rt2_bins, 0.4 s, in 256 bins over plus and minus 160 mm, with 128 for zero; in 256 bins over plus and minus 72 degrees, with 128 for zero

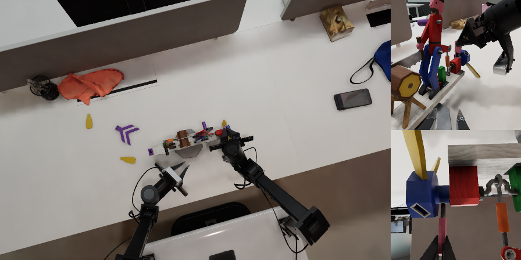R 438 -141 147, 80 2 -60, 1 100 4, 6. L 342 51 154, 50 -85 -16, -86 -50 1, 19. Camera 277 27 1353, 16 -4 -99, -26 -97 0

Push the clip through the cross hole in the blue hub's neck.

0 128 128 124 128 128 128 255 128 128 128 128 128 128 198
